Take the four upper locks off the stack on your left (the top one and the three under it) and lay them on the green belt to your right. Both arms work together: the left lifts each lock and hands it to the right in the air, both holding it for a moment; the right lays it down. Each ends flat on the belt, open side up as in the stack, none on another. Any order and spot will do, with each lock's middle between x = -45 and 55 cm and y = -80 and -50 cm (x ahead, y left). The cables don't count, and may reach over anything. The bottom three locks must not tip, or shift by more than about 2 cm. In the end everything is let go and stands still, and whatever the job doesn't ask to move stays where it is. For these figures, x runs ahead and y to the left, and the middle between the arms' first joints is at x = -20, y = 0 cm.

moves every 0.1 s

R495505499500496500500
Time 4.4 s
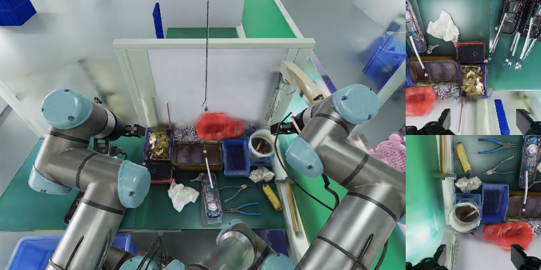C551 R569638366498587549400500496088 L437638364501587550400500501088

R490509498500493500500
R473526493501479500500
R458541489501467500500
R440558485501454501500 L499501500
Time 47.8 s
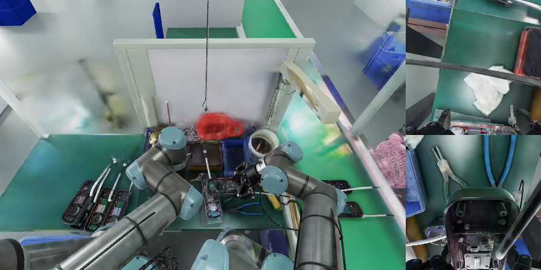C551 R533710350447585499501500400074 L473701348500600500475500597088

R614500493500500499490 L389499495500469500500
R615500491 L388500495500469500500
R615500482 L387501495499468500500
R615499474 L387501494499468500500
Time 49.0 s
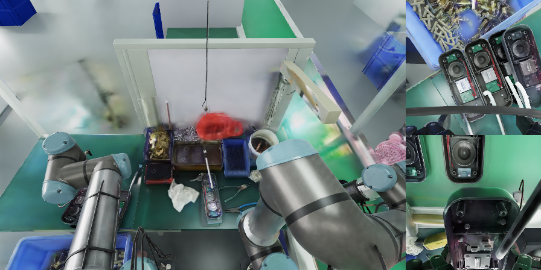C551 R617711328449586500501500400074 L392703344500600500413500549088

R606524441 L400531496500473500500
R601535443500500498490 L409534496500475500500
R587546449 L426535496500480500500
R575553455 L441536497500484500500
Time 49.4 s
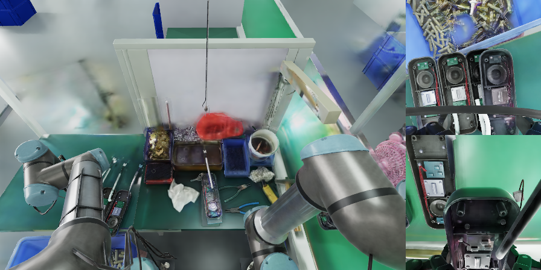C551 R641718316450587500501500400074 L370711342500600500405500530088

R556556465 L459532498500489501500
R541557474 L474528499500493501500
R526553483 L485520499500496501500
R516550489 L492514499
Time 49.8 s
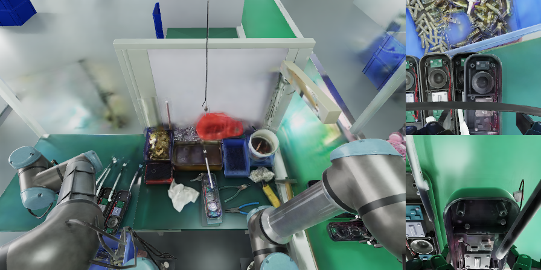C551 R653731310450587500501500400074 L363717342500600500403500523088

R508542493 L496509498
R503536496 L498505498
R501527497 L499503498
R500520498 L500502499
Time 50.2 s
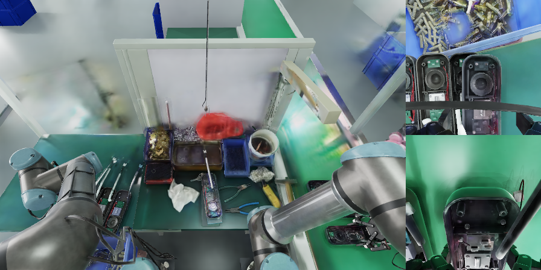C551 R655740309451587500501500400074 L362719342500600500402500522088

R500512499 L500502499
R499507499
R499504499
R499502499
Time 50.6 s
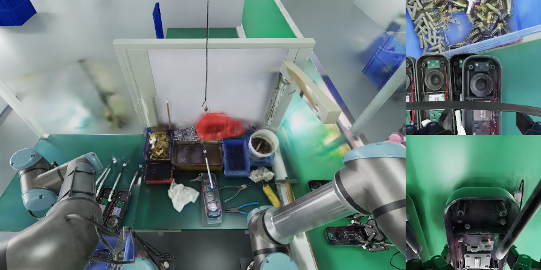C551 R655742309451587500501500400074 L362719341500600500402500522088

R499502499
hold
hold
hold
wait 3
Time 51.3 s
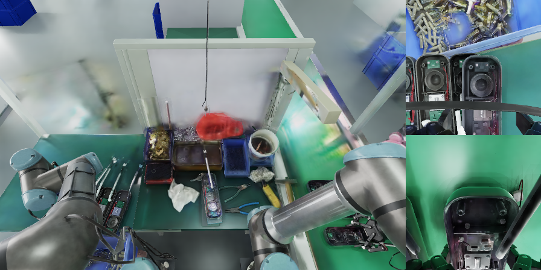C551 R654743308450587500501500400074 L362719341500600500402500522088

R500499500500500500515 L500504499
R500499500500500500515 L499508498
R500497500500500500515 L498519497
R500496500500500500515 L498529496
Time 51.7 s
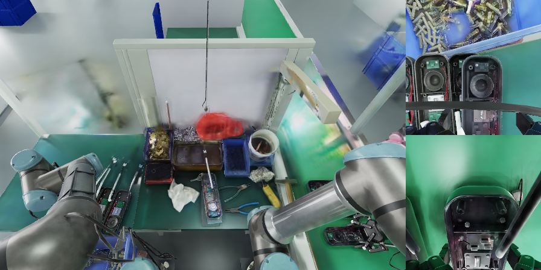C551 R654743308450587500501500400083 L362721341500600500402500522088

R501483500500500500510 L498537496
R501470500 L499542497
R502456500 L500541498
R501446500 L500538498
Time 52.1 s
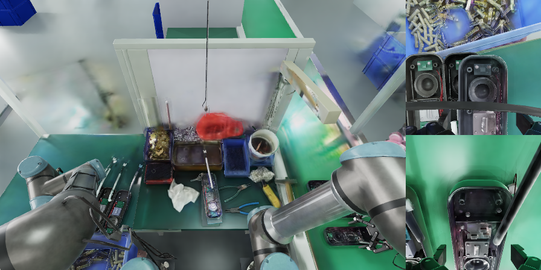C551 R654737308450587500501500400088 L361730341500600500402500522088

R501440500 L500530499
R501438500 L500522499
R501448500 L500514499
R501458500 L500509499
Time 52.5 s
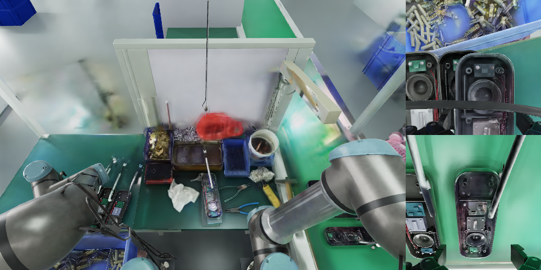C551 R654723308450587500501500400088 L361736341500600500402500522088

R501472500 L500505499
R501483500 L500503499
R501490500
R501495500
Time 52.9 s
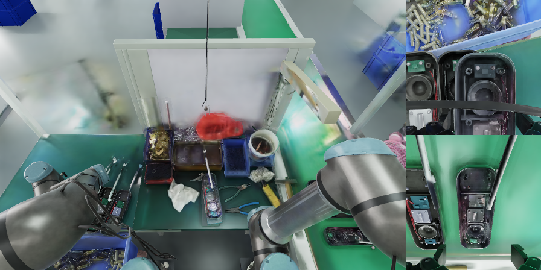C551 R654718308450587500501500400088 L361737340500600500402500522088

R500497500
hold
hold
hold
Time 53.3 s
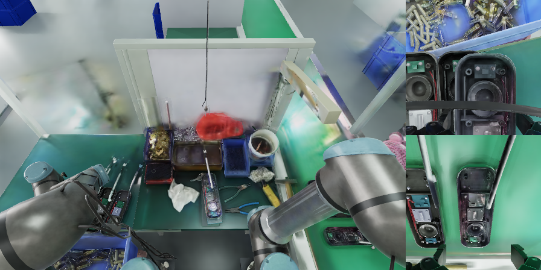C551 R654717308450587500501500400088 L361737340500600500402500522088

hold
hold
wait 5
R498500502 L500500500500500499463
R495500504 L500500500500500499463
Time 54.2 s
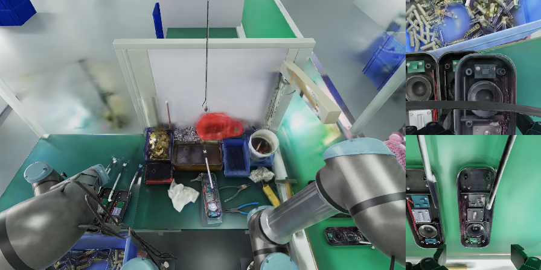C551 R654717308450587500501500400088 L362737340500600500402500522088

R484500510 L500500500500500499463
R474500517
R456499527 L500494501500500500474
R442499535 L500488501500500500477
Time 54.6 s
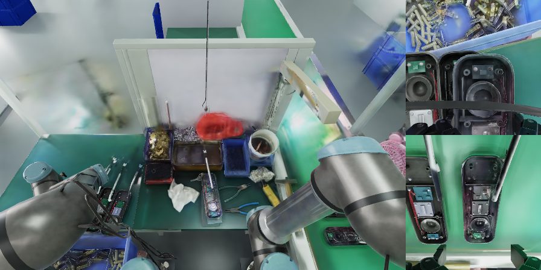C551 R648718311450587499501500400088 L362737340501600500402501522073

R427499542 L500474501500500501477
R416499546500500501500 L499460501501500501477
R407499549 L502449501
R402499550 L506442501501502501490
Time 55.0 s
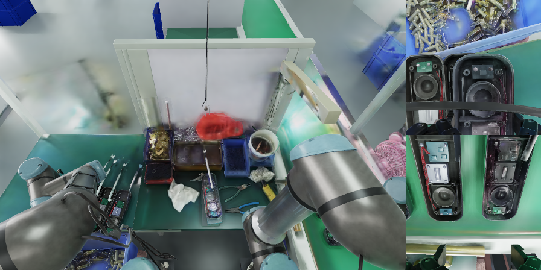C551 R629717322450586499501500400088 L362729340501600500402501522073

R400499550 L521440502500506501490
R398499550 L534441502500510500490
R398499550 L555451503500516500490
R398500550500500501500 L572461503501520500490
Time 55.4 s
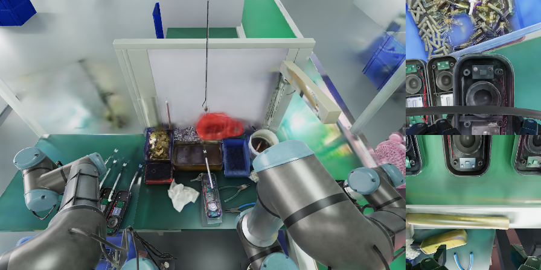C551 R604717333449586499501500400088 L369716341501600500404501529073

R397500548 L588475503501525500490
R397500546 L600486502501528500490
R397499541 L606493502500530500490
R397499536 L610497501500531501490
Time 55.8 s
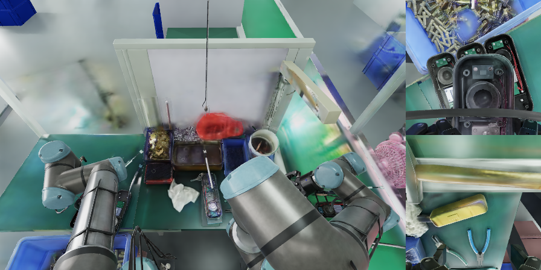C551 R579718343449586499501500400088 L392711343501600500413501550073

R396499528500500501500 L611499501500531501490
R396499522 L612500501500531501490
R396494515 L612500501501532500490
R396489509 L612500501501532500490
